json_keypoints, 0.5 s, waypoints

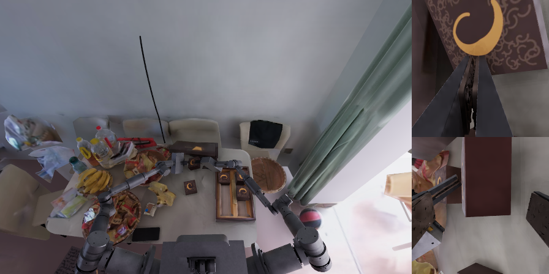R 668 28 80, 39 71 -59, -5 -63 -78, 78. L 711 126 58, 50 -57 -66, -77 7 -64, 1. Camera -129 -16 1303, 66 0 -75, -2 -100 -1
{"right": {"points": [621.6, -56.8, 150.8, 670.8, 58.5, 117.9, 666.2, -2.9, 41.7]}, "left": {"points": [650.7, 193.6, 137.0, 702.5, 126.4, 51.5, 718.7, 124.9, 65.0]}}

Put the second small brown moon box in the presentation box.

{"right": {"points": [640.6, -28.5, 120.7, 689.5, 86.9, 87.8, 685.1, 25.5, 11.6]}, "left": {"points": [650.8, 193.5, 137.0, 702.1, 126.3, 51.2, 719.1, 124.8, 65.4]}}
